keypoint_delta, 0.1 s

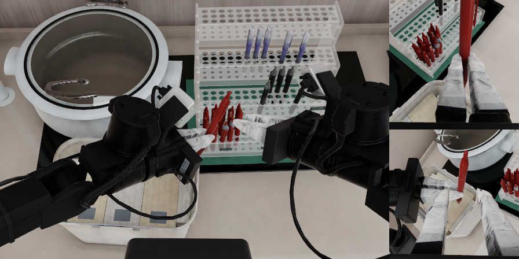R 86 520 330, -72 37 59, 69 46 55, 34. L 25 583 339, 69 45 56, 64 -3 -77, 8. Camera 854, 1 86 52, 100 -2 0

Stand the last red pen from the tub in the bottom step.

R500500500503503502497499497 L503502499495502503505502490
